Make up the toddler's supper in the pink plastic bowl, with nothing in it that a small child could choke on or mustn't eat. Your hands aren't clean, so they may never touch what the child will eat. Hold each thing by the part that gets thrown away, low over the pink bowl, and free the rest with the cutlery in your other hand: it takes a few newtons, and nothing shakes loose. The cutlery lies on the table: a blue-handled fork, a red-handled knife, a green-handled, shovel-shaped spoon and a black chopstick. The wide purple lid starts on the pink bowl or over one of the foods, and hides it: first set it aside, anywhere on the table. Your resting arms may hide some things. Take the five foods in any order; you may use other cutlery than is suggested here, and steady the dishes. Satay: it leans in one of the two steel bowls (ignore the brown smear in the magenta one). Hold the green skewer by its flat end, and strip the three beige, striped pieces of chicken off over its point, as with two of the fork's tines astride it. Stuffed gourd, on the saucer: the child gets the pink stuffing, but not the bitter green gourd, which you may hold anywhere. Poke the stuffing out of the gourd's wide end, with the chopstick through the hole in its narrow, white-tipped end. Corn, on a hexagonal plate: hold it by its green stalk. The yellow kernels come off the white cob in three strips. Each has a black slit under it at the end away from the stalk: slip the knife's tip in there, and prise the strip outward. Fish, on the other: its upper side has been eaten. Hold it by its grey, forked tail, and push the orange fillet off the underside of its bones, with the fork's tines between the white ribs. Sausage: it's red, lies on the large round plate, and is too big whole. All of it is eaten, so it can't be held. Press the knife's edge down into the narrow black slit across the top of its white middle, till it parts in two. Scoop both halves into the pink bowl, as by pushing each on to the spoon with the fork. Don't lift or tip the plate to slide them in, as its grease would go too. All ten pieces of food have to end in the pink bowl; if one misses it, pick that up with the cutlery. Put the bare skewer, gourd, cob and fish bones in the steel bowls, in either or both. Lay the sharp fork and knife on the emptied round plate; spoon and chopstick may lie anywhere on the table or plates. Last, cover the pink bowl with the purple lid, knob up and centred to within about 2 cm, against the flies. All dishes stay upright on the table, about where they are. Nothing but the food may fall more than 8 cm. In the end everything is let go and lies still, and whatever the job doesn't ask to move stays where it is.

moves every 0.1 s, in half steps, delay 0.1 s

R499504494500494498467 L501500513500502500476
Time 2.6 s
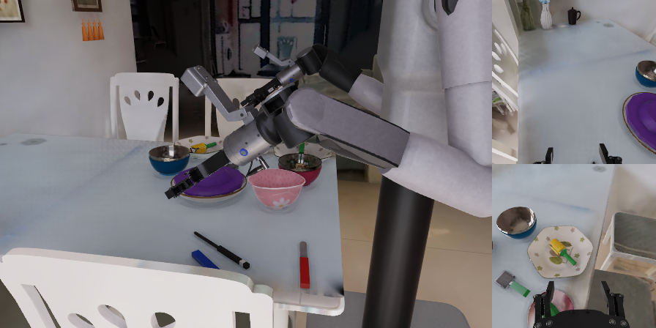C521 R496573565419558493491499600071e616565538 L467577413430560538546499589071e591563388

R499508485500488498467 L505502526498506500476
R496520471503472495478 L508504557498512498484
R497528456506458493494 L511504582497516497500
R496534452508450492500 L513504607495522497500
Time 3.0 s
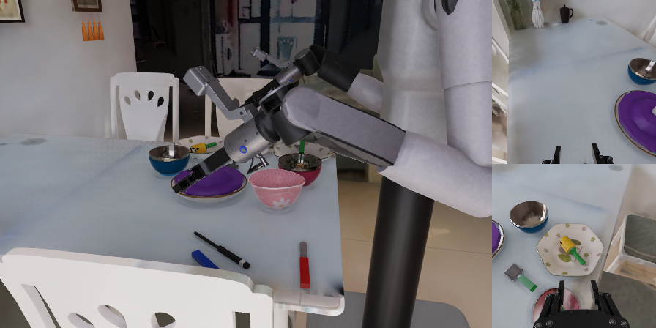C521 R496576560422560482476499597039e616564543 L469578420433562541551499586047e589563388

R497538448508446490500 L517504620495526497500
R495540448509446488500 L516502624497526497500
R495538448508446490500e459450585 L516504622497526495500
R493536447508444490500e448446581 L516506622495526495500
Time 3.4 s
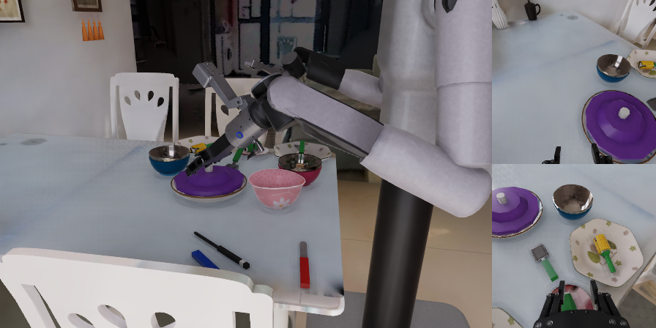C521 R495583548438566457441497580038e611558556 L472579444442565549565500576047e583564390

R496542454511444488500 L516504624495526497500
R494532454508450490500 L516502614497522497500
R491526457508454492500e426462529 L515504601497520497500
R490516471505468495500e447462527 L509502572498514498500
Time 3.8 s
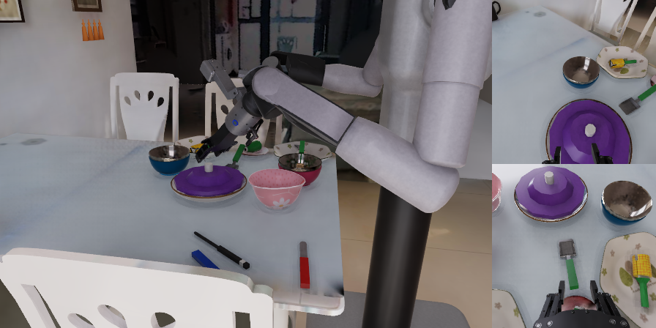C521 R495590539461572442417499555038e600551566 L475580464452568555575500566047e574564394

R494512489505482497500 L504500546498510498500
R497504495502492498500 L502500521
L500500508e499502512
Le506504510
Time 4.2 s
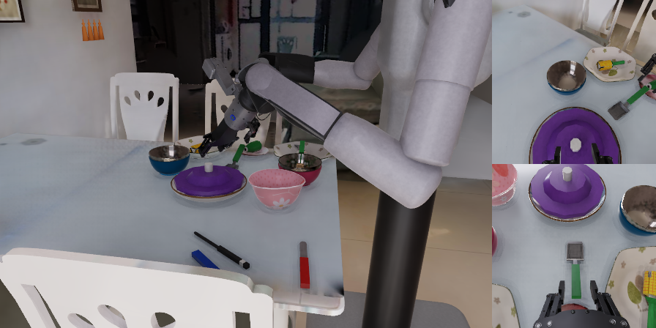C521 R494593534473574439409500541038e592546570 L476581475457570557580500560047e569564397

hold
hold
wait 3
R499514496 L497514505
R498528491 L494530511
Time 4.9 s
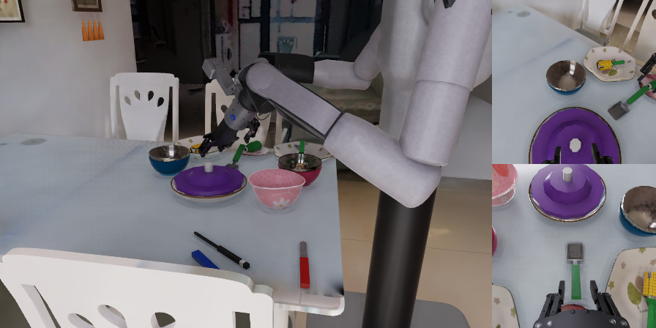C521 R494593534473574439409500541038e592546570 L476581475457570557580500560047e569564398

R497540485 L491546514
R498546483500498500500e492490507 L490552516
R499536485e492482517 L493542513
R500524500 L496528509
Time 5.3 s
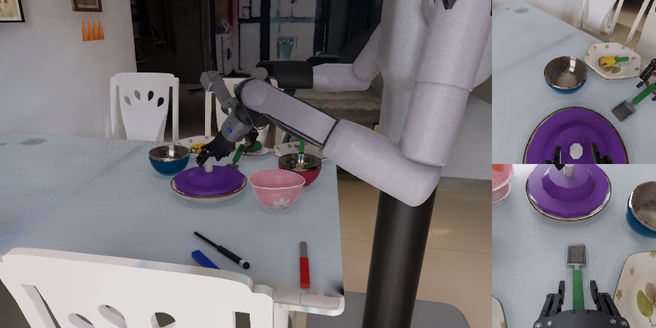C521 R493601530473574438408500540038e591546569 L474589478457569558580500560047e571565402

R498508502 L497514505
L499506504
R498500500500500500462e497482516 L498504502500500502460
R498502500500500500462e496478520 L500502502500500502460
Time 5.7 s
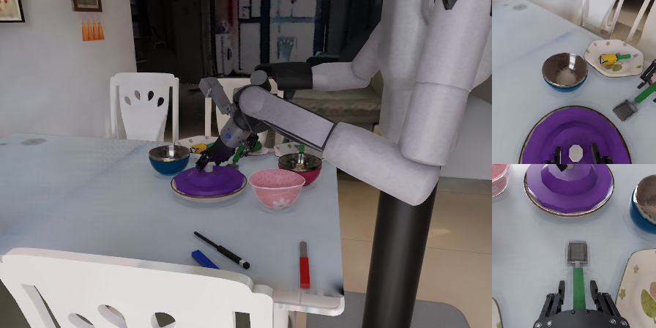C521 R493603530473574438408500540032e590545570 L473592479457569558580500560040e571565403

R500504508502500500475 L500504500500500500467
R501502504500500500485 L500502500500500500481
R501502504500500500485 L500502500500500500481
R501500504500500500485 L502502500500500500481
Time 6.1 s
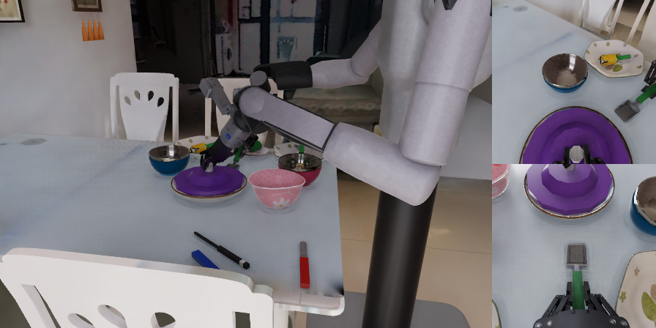C521 R493603530473574438408500540016e590542572 L473592479457569558580500560020e571565403

hold
hold
L500486500
L500472500
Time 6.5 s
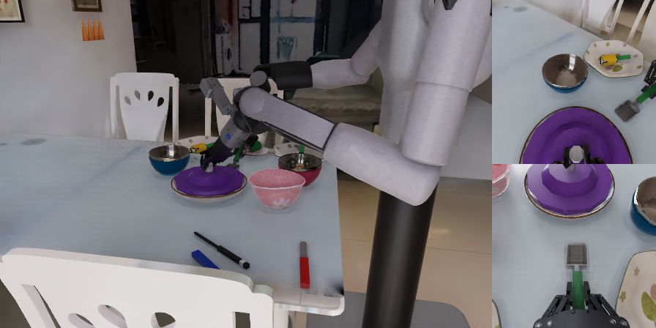C521 R493603530473574438408500539016e590542572 L473592479457569558580500560020e571565403

L493454492
L487446487
L466462458500504502490
L449482432500508502490
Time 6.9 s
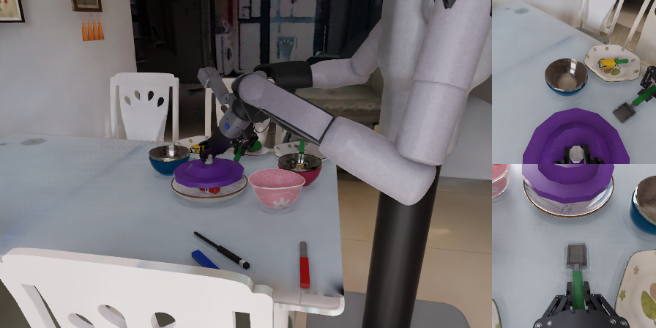C521 R493603530473574438408500540016e590542572 L473585477458569559581499559020e568564400

L430498401499508504490
L423504391499508504490
L419506384497508503490
L420504386500508502490
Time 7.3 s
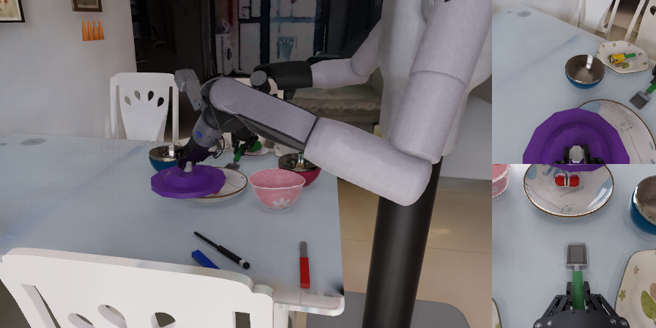C521 R493603530473574438408500540016e590542572 L461585459462569562585500552020e560558389

L423508391500508502490
L427514394500508502490
L444532420
L459548442498502500490
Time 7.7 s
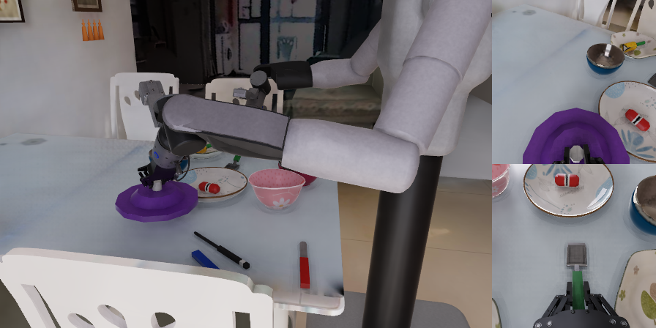C521 R493603531473574438408500540016e590542572 L448588441466568565589500546020e551550383

L483548476
L492540492e491492496
L496524501e495494493
L497514495
